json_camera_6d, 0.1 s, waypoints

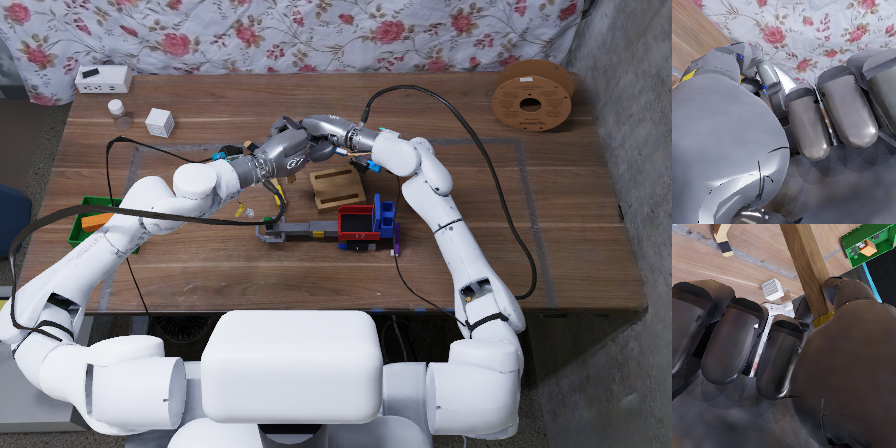R -104 -150 1264, -66 52 54, 28 84 -47, 12, tips -49 -153 231, -48 -175 232, -23 -145 131, -4 -146 130, 13 -153 123. L -107 -193 1182, -18 -71 68, 96 -29 -4, 9, tips -54 163 214, -56 181 214, -29 158 121, -10 158 117, 5 162 110. Camera 1252, 0 -50 -87
{"right": {"position": [-0.104, -0.150, 1.264], "rotation": [0.693, 0.160, 0.703, 0.281, 0.838, -0.468], "gripper": 0.012, "thumb": [-0.049, -0.153, 0.231], "index": [-0.048, -0.175, 0.232], "middle": [-0.023, -0.145, 0.131], "ring": [-0.004, -0.146, 0.130], "little": [0.013, -0.153, 0.123]}, "left": {"position": [-0.107, -0.193, 1.182], "rotation": [-0.227, -0.647, -0.728, 0.957, -0.287, -0.042], "gripper": 0.009, "thumb": [-0.054, 0.163, 0.214], "index": [-0.056, 0.181, 0.214], "middle": [-0.029, 0.158, 0.121], "ring": [-0.010, 0.158, 0.117], "little": [0.005, 0.162, 0.110]}}

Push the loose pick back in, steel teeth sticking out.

{"right": {"position": [-0.104, -0.151, 1.264], "rotation": [0.693, 0.159, 0.704, 0.282, 0.838, -0.467], "gripper": 0.000, "thumb": [-0.049, -0.153, 0.231], "index": [-0.048, -0.175, 0.232], "middle": [-0.023, -0.145, 0.131], "ring": [-0.004, -0.146, 0.130], "little": [0.013, -0.153, 0.123]}, "left": {"position": [-0.109, -0.190, 1.190], "rotation": [-0.225, -0.650, -0.725, 0.957, -0.289, -0.038], "gripper": 0.000, "thumb": [-0.054, 0.163, 0.214], "index": [-0.056, 0.181, 0.214], "middle": [-0.029, 0.158, 0.121], "ring": [-0.010, 0.158, 0.117], "little": [0.005, 0.162, 0.110]}}
